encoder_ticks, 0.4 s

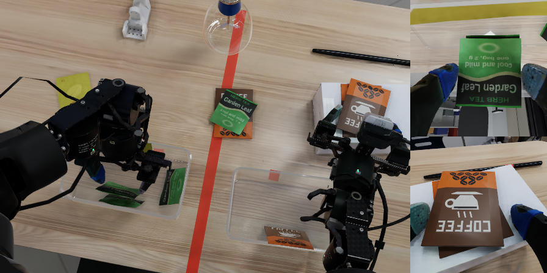R joints 9 17 -11 54 25 -8 10, 397 -248 90, 92 -16 -35, -17 -99 0, 84. L joints -42 -25 67 61 -64 28 89, 213 142 59, -42 3 -91, -6 -100 0, 64. Camera 53 -32 911, 30 6 -95, 18 -98 0
2148,2240,1918,2662,2329,1954,2167,84,1568,1762,2810,2739,1323,2362,3064,64

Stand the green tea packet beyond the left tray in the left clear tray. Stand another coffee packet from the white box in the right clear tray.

2153,2239,1915,2655,2328,1959,2170,85,1564,1810,2850,2616,1256,2337,3023,59
